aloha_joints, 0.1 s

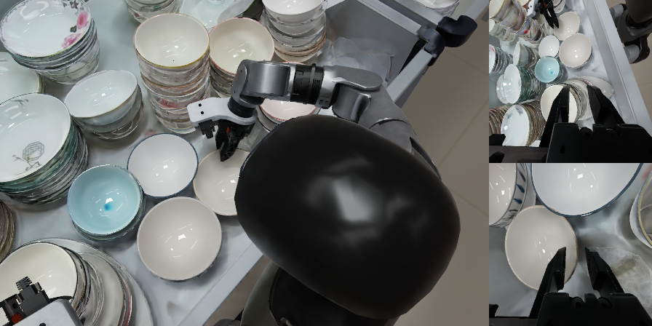R joints -52 -49 39 5 29 64 54, 285 -110 61, 3 49 -87, 82 -51 -26, 27. L joints -64 120 -58 -2 -54 -31 -83, 195 222 256, 14 -57 -81, -92 24 -32, 25. Camera 21 116 759, 28 -31 -91, -74 -67 0
[-1.109, 2.096, -1.020, -0.043, -0.950, -0.538, -1.453, 0.30, -0.914, -0.847, 0.676, 0.092, 0.499, 1.115, 0.950, 0.33]

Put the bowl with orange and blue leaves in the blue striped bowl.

[-1.109, 2.096, -1.020, -0.043, -0.950, -0.538, -1.453, 0.31, -0.904, -0.848, 0.679, 0.092, 0.495, 1.108, 0.942, 0.32]
